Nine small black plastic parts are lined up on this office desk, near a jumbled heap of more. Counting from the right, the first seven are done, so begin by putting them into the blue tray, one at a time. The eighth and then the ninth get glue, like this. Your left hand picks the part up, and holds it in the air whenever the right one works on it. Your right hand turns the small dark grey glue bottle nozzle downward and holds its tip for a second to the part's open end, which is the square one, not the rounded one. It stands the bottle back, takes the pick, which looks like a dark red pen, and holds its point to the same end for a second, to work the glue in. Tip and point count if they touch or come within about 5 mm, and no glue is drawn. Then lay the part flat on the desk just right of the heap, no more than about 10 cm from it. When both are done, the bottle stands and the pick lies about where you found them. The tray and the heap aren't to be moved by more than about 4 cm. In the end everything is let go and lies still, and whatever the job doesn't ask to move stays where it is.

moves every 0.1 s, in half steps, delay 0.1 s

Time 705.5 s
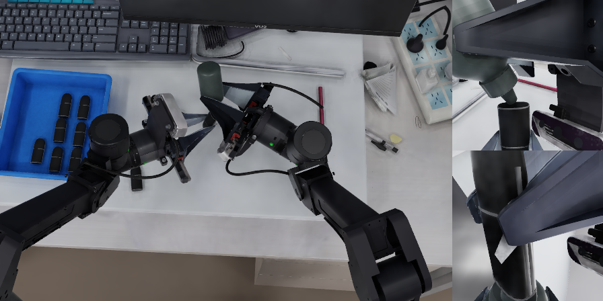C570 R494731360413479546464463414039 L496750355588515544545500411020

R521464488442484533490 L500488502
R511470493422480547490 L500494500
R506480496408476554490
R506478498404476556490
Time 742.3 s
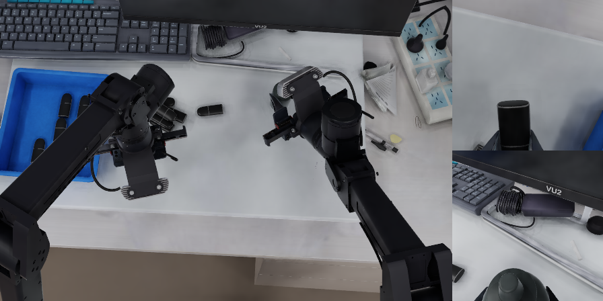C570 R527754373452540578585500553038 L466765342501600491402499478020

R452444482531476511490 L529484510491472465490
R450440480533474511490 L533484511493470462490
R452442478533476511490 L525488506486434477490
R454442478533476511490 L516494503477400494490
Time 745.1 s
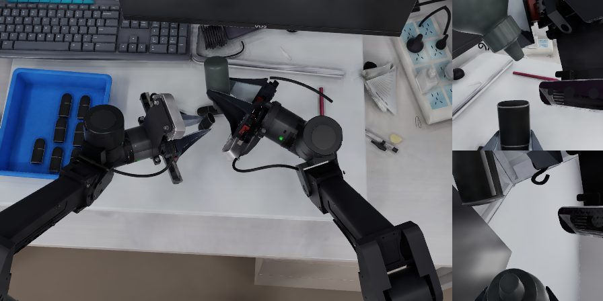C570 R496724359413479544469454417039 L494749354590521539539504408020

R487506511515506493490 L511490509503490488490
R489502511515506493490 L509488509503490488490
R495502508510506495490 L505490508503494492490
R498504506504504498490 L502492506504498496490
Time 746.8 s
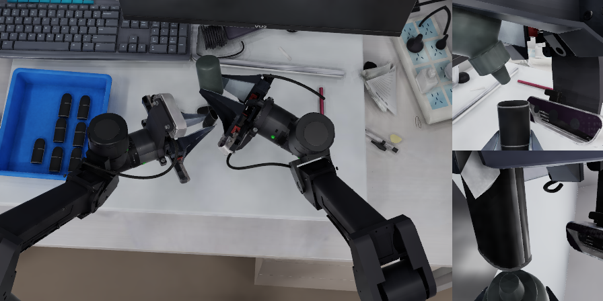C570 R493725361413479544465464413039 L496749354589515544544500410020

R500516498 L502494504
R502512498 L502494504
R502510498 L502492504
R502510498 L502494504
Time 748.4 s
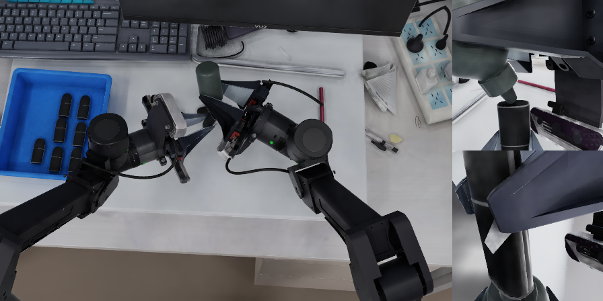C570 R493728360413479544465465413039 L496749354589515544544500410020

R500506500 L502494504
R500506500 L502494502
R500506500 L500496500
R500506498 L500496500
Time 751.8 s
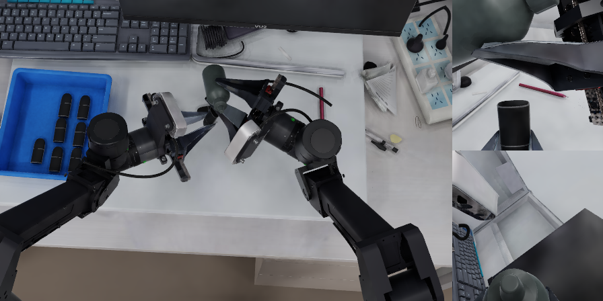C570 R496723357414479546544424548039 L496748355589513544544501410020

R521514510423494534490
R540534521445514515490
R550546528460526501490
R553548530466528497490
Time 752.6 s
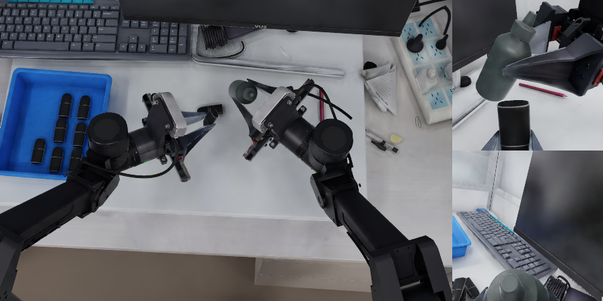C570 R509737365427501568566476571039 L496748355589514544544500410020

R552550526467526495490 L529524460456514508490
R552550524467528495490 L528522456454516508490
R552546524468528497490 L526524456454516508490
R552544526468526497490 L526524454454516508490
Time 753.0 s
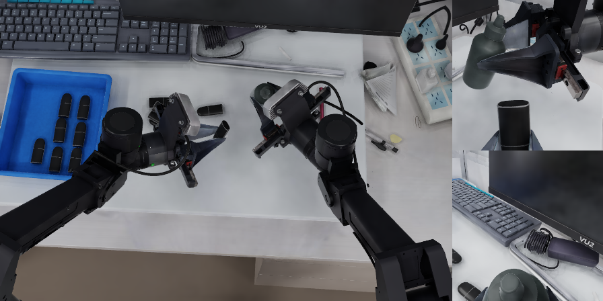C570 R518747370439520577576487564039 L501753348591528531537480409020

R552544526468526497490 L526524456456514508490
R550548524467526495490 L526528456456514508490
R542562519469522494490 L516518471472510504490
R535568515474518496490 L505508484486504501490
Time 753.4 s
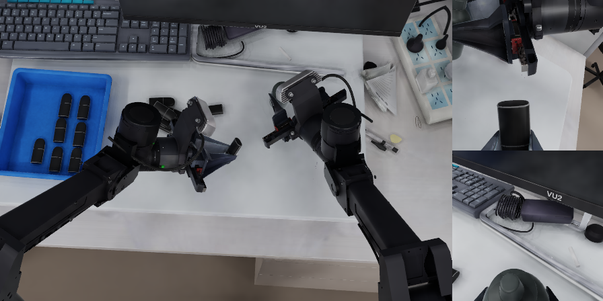C570 R527756374453537580585496552039 L506757340591538516532460414020

R521556508484512497490 L502500494
R510538503492506499490 L502498496
R502516504 L502498496
R500510502
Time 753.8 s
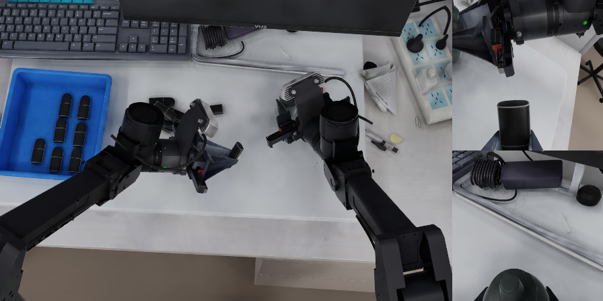C570 R531766376459547578588499547039 L506757339591539514532457416020

R500504502500500500525
R500504500500500500525
R500504500500500500518
hold
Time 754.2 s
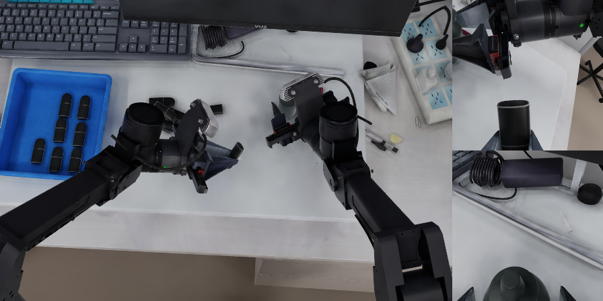C570 R531767376459547578588499547060 L506757339591539514531457416020

hold
hold
hold
R510488481498496496500
R519478466497492492500
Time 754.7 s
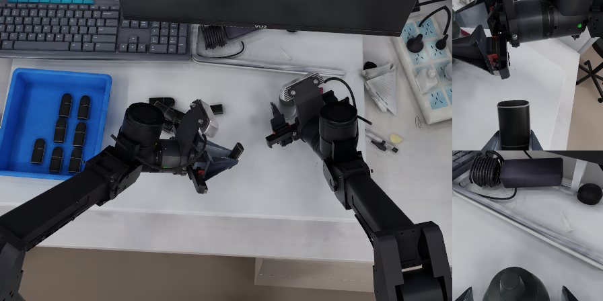C570 R531767375459547578588498547061 L506757339591539513531456416020

R521470462497490490500
R517476466499492490500
R513486469497492492500
R510490475498494494500
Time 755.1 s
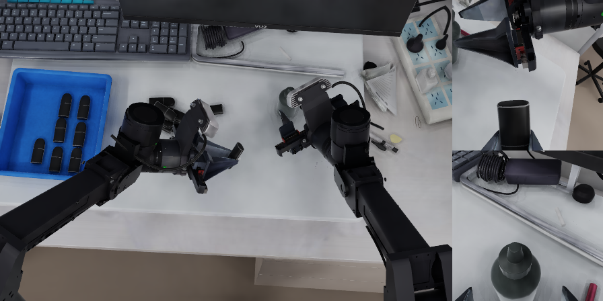C570 R535762370459550576586494551061 L506757339591539514531456415020

R508490481498494496500
R507492485
R507494485497492492496
R509496485497488486500
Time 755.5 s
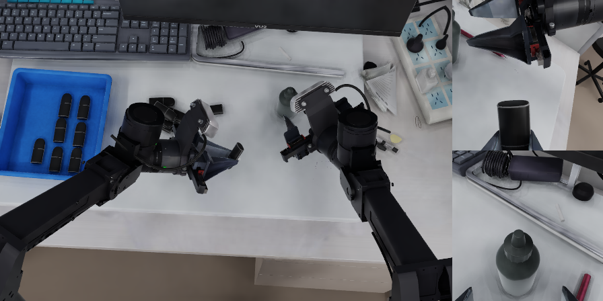C570 R536761367458551575584492553061 L506757339591539513531456416020

R511494487495484484500
R509490487497484484500
R505492490497488488500
R501494492498492494500
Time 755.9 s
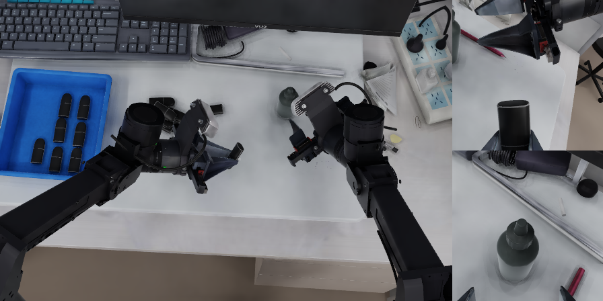C570 R538760365457557570579486559059 L506757339591539513531456416020

R500496496
R500496496
R500494498
R500494498
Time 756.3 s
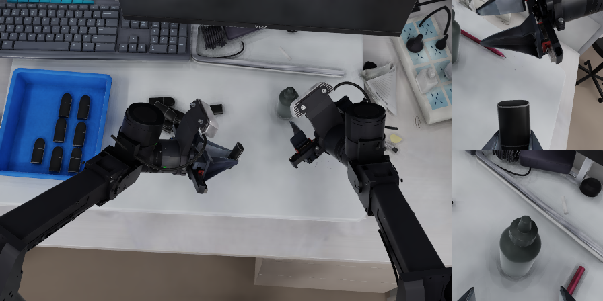C570 R538760365457558569578485561059 L506757339591539513531456416020

R500494498
R500494498
R500494498
R498496498
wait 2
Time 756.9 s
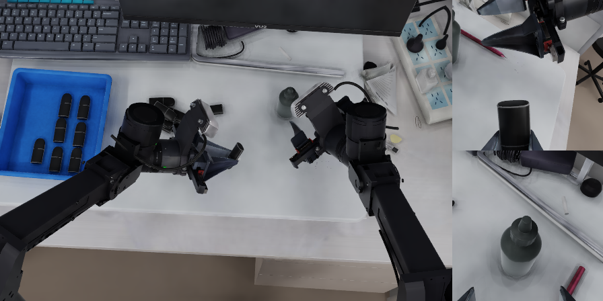C570 R538760364456558569577485562059 L506757339591539513531456416020

hold
R506496496499490488495
R511496491496478474500
R517498487493470466493
R519504482491468465495
R518510480489468465493
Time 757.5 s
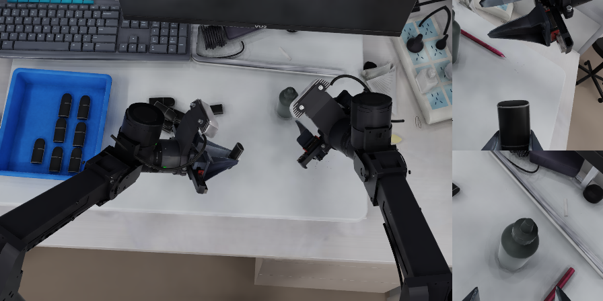C570 R540757364457565563566475571052 L506757339591539513531456416020

R518512478489468465495
R519512482491470465493
R519514484491470463495
R517516489489470463494
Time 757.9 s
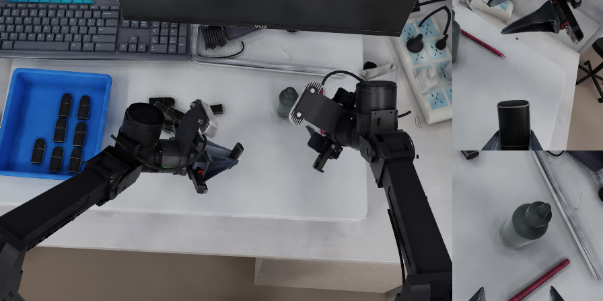C570 R542757361461576552545467583044 L506757339591539513531456416020

R515518491489470463500
R509518491508440453500
R505516492526412446500
R503510494535392443500
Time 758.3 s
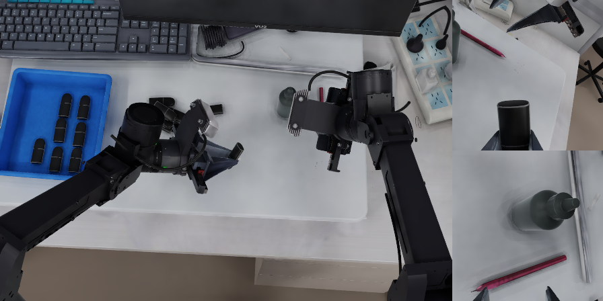C570 R544758360468584544510457590040 L506757339591539513531456416020

R502508496539388443500
R502510496539386443500
R502510496541386442500
R506512498522414450500
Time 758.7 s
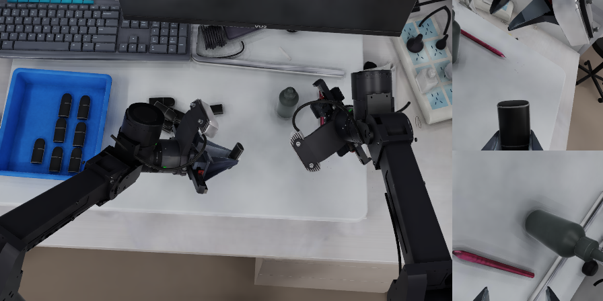C570 R545759359468584543439447559040 L506757339591539513531456416020

R508516497505444457500
R512518497493462460492
R513522493489466461492
R515522493489468463492
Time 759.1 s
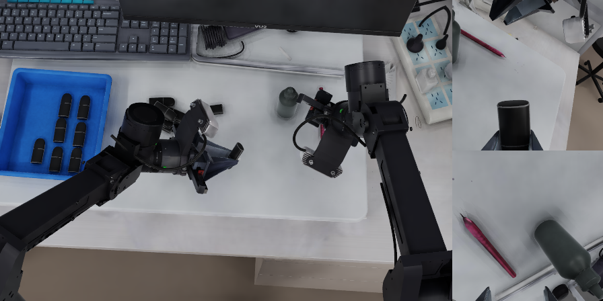C570 R546760360475589537411464528035 L506757339591539513531456416020

R515522493489470463500
R516522495489470463494
R516520495489470461495
R515518493489474467495
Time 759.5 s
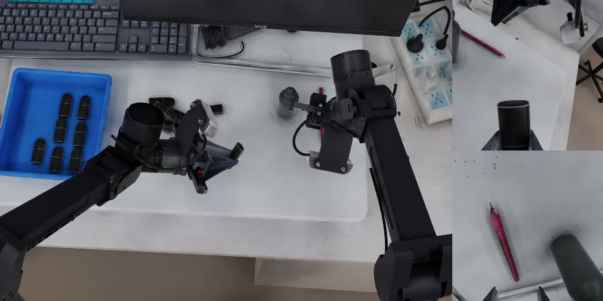C570 R548762360488595530402484511027 L506757339591539513531456416020

R513516491490480473500
R511512493493488483500
R509510493495494490500
R507508493496498494500
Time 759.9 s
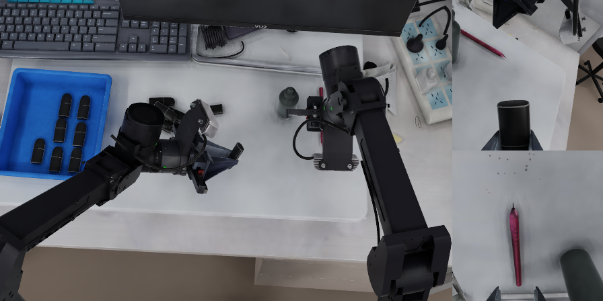C570 R549763360497596526400497500024 L506757339591539513531456416020

R505508494496500496500
R505508494496500496500
R505508494496500496500
R505508494496500496500
R505508494496502496500
R505508494496502496500
R506508496
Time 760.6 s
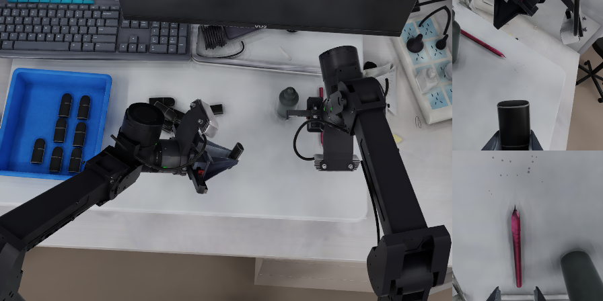C570 R550763360497597526400498499024 L506757339591539513531456416020

R504506498
R504506496
R504506496
R504506496
R504506496
R504506496
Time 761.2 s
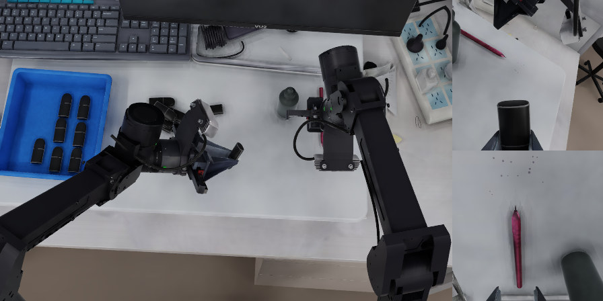C570 R550763360498597526400498499024 L506757339591539513531456416020

R504506498
R502504498
R502504498
hold
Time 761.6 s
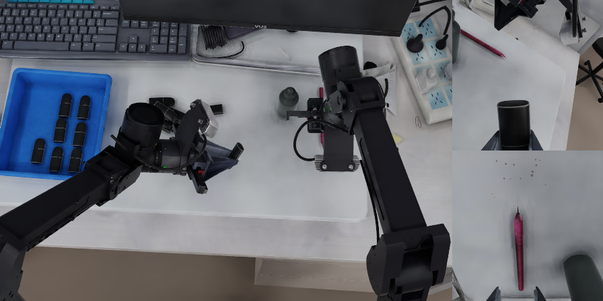C570 R550764359499597525400499499024 L506757339591539513531456416020

hold
R502522506
R503542512
R501554518
R502554522
R502548522502502500500
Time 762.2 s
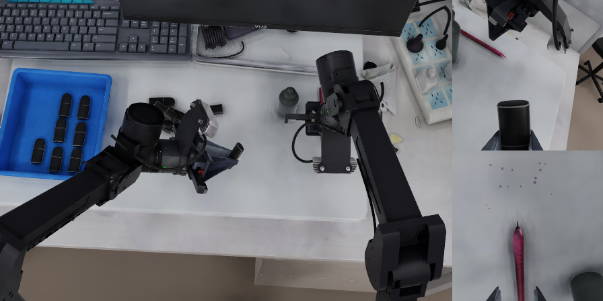C570 R550772361499597524400499500024 L506757339591539513531456416020

R502544520
R503532512
R503524508
R502510506
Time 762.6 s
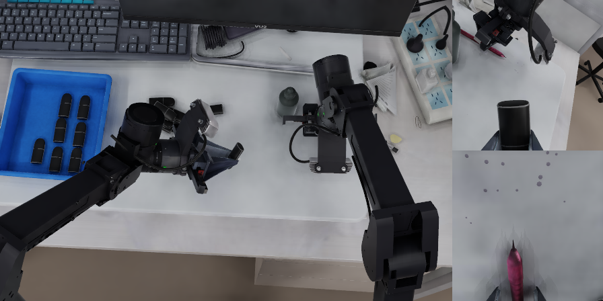C570 R550779363499597524400499500024 L506757339591539513531456416020

R500504504
R502502502500502500495
R502502502500502500495
R500502500500500500478
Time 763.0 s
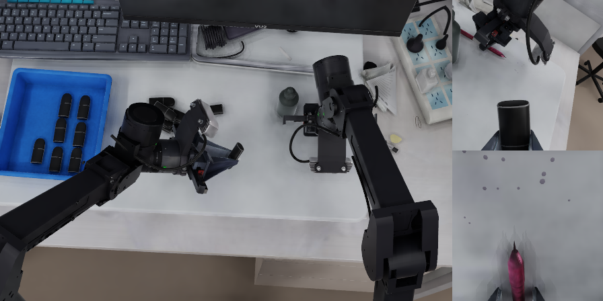C570 R551779364500597524400500500022 L506757339591539513531456416020

R500502500500500502480
R498502500500500502492
R498502500500500502493
R498502500500500502493
R498502500500500502493
R495458492499502512493
R491414483500502522493
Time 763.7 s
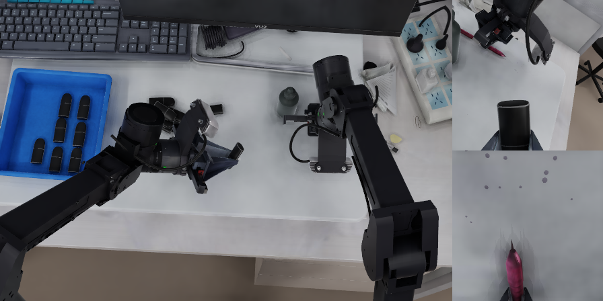C570 R551779364499597524400499501008 L506757339591539513531456416020

R470384476500504530493
R454378476501506536493
R437398471495506541493
R429408472495506543493
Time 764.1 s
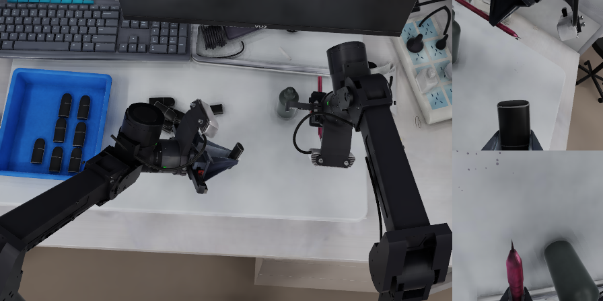C570 R545760361482595525402481503008 L506757339591539513531456416020

R428432482497506540493
R429454490497506538493
R430474498497506536493
R428482504499506536493
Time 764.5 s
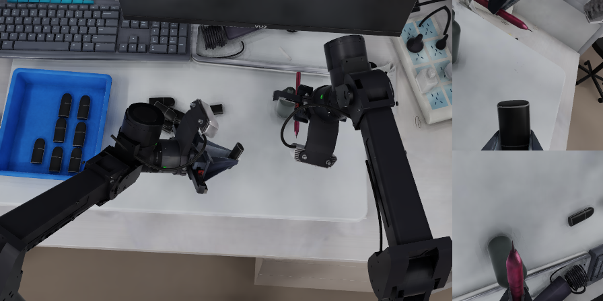C570 R532750358461589524409458508008 L506757339591539513531456416020

R430486506501504536493
R438484507503504532493
R452482506502504526493
R460482505502504522493
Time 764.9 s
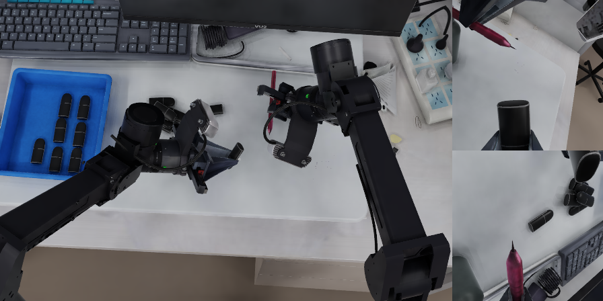C570 R521750359446581524419442511008 L506757339591539513531456416020

R464484503502502520493
R468486503503502518493
R472486500503502516493
R476484502503502514493
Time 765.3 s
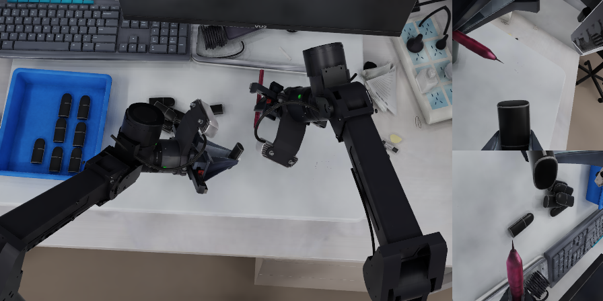C570 R515750359439575525425435512008 L506757339591539513531456416020

R482484501503500512493
R484486497501500514493
R485488491501500518493
R485488491501502518493
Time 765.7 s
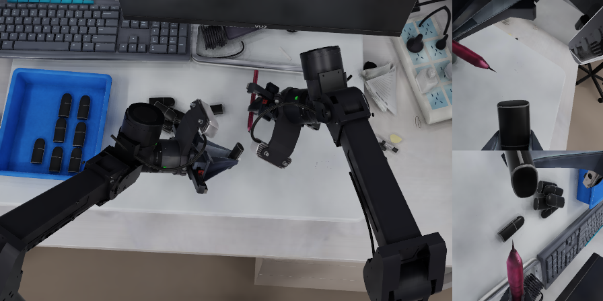C570 R513750359435571526429431513008 L506757339591539513531456415020

R490486497503500514493
R492484503503500508493
R496484502
R496486500
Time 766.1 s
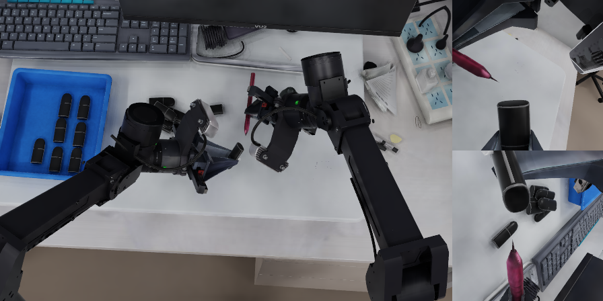C570 R511750358431568526433427514008 L506757339591539513531456415020

R496486500
R496486500
R498486500
R496486500
R496486500
R496486500
R498486500
R498486500
R498488500
R498488500
R498488500
R498490502
R498496502
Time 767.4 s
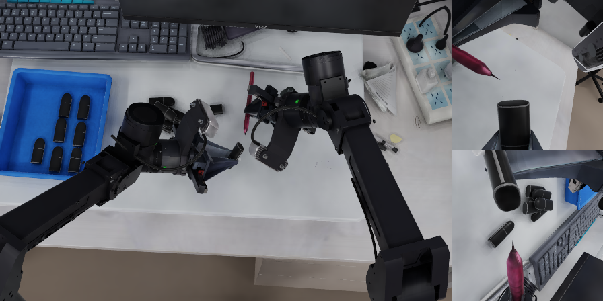C570 R511749358431567526434426513008 L506757339591539513531456415020

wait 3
R498506494498500498493
R495510488498500494493
R495512484495498492493
R497514486495500492493
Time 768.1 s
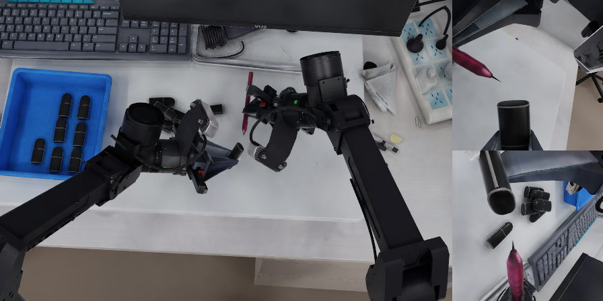C570 R510749357431567526433427513008 L506757339591539513531456415020

R499514488495500492493
R499512488495500492493
R499512488495500492493
R501510492496500494493
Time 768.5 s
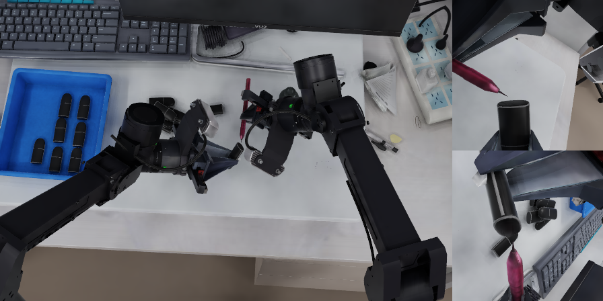C570 R509751355433570524431429515008 L506757339591539513531456415020

R502506496
R502504498
R502504498
R502504498
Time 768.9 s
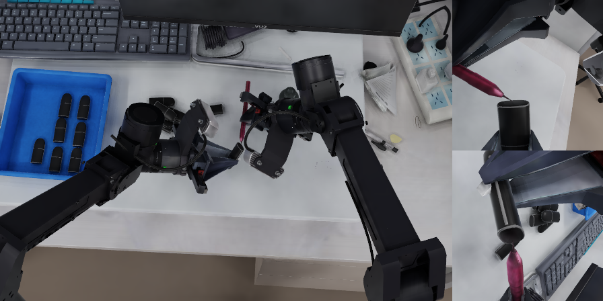C570 R510751354434571523430430516008 L506757339591539513531456415020

R500504500
R500504500
R500504500
R500504500
R500504500
R500504500
R500504500
hold
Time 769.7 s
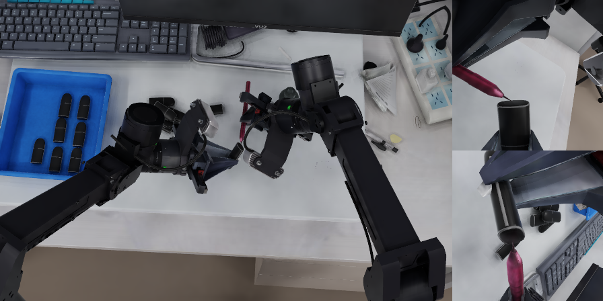C570 R509751354434572523430431516008 L506757339591539513531456416020

hold
hold
hold
hold
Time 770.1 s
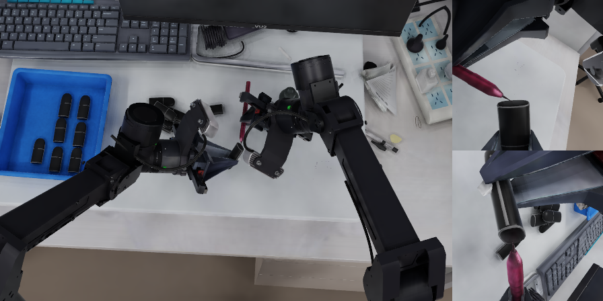C570 R510751354434572523430431516008 L506757339591539513531456416020

hold
hold
hold
hold
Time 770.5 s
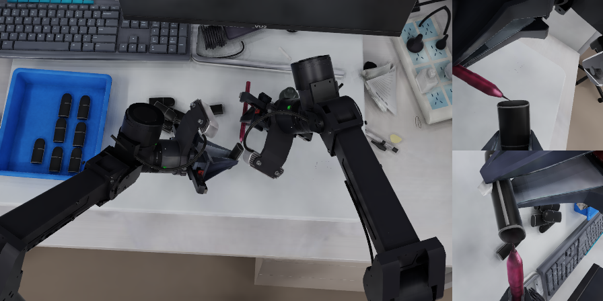C570 R510751354434572523430431516008 L506757339591539513531456416020

hold
hold
R519492512503498486493
R538484527504496474493
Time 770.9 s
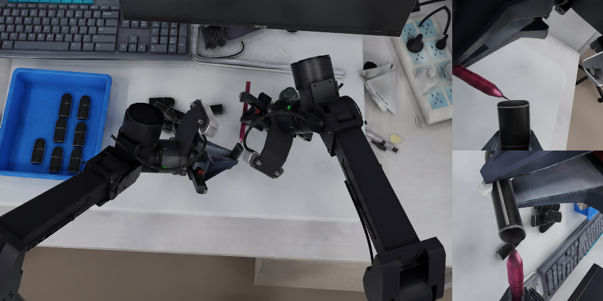C570 R510751355435573523429432516008 L506757339591539513531456416020

R560482517503496468493 L491510513503508516490
R572488496501494468493 L482520524507514532490
R577492486501494466493 L474532528507516542490
R575490488501494468493 L468546525508516548490
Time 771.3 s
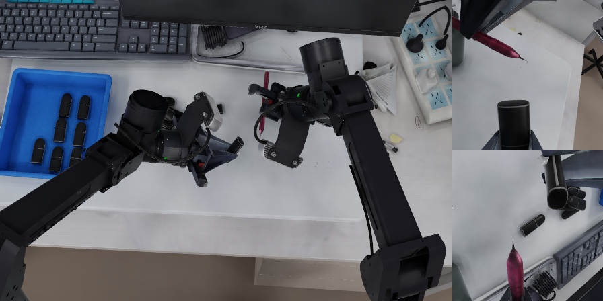C570 R520748357449583523417446512008 L505757342588547510531462413020

R575492490503494466493 L468546525508516548490
R575496490503494466493 L466544527508518548490
R572520498503494466493 L468540523506516544490
R567538509503494468493 L469536519505514542490
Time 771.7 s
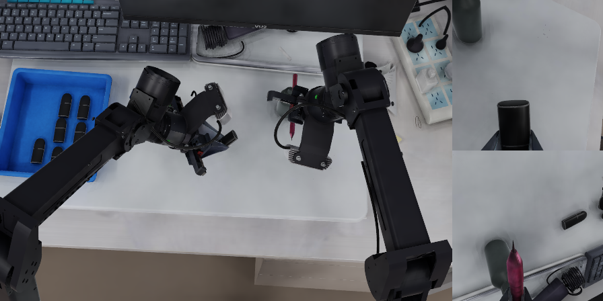C570 R533748356467592522407464509008 L500762348573568506530476408020

R555542512504496474493 L473530514505512534490
R548550518504496476493 L475528514505512534490
R544558522504496476493 L473530514503514534490
R540554523504496478493 L475528512503512532490
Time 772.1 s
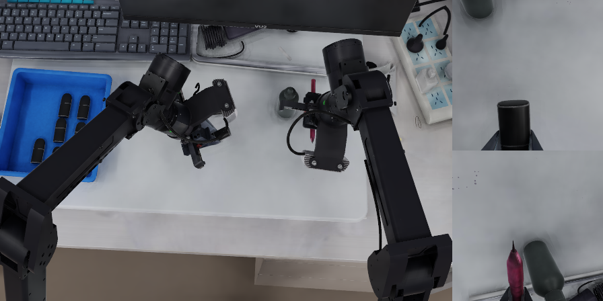C570 R543757357482596522402480505008 L496766353559581504527486405020

R536558521504496480493 L475530512503512532490
R532562523506496481493 L475528514503514534490
R530560522505498482493 L475526514503512532490
R522554520505498486493 L475542514503512534490
